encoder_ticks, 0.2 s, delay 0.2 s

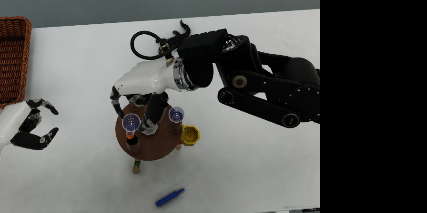R joints 83 -21 23 90 -56 40 -25, 325 44 313, -65 48 -59, 64 76 -9, 31, tips -66 115 169, -74 170 184, -68 118 134, -87 121 123, -107 124 112. L joints -12 50 -43 -92 79 14 -13, 387 216 181, 10 -88 -45, 97 -1 24, 28, tips 29 115 189, 31 179 200, 38 127 148, 59 132 142, 80 136 135. Camera 102 10 931, 37 -3 -93, -9 -100 0
2987,1811,2308,3068,1408,2501,1769,31,-66,115,169,-74,170,184,-68,118,134,-87,121,123,-107,124,112,1915,2620,1555,997,2947,2209,1904,28,29,115,189,31,179,200,38,127,148,59,132,142,80,136,135

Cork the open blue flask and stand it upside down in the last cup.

3056,1843,2202,3207,1295,2412,1650,0,-66,114,169,-74,171,184,-68,118,134,-87,121,123,-107,124,112,1915,2620,1555,997,2947,2209,1904,34,29,115,189,31,178,200,38,127,148,59,132,142,80,135,135
